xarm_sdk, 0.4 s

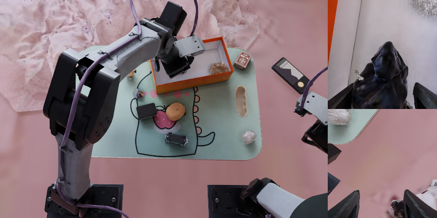R 169 -374 136, 5 5 -100, 68 -74 -1, 46. L 416 -43 43, 18 -36 -92, -92 -38 -3, 58. Camera 48 4 714, 30 0 -95, 1 -100 0
right.set_servo_cartesian([169.1, -374.0, 135.6, -179.6, -3.9, 42.4])
right.set_gripper_position(441)
left.set_servo_cartesian([415.9, -43.2, 43.0, -178.2, -23.6, -68.1])
left.set_gripper_position(552)

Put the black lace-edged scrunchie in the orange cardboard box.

right.set_servo_cartesian([169.0, -373.9, 135.6, -179.6, -3.9, 42.4])
right.set_gripper_position(448)
left.set_servo_cartesian([416.3, -46.2, 27.9, -178.9, -24.1, -67.9])
left.set_gripper_position(508)
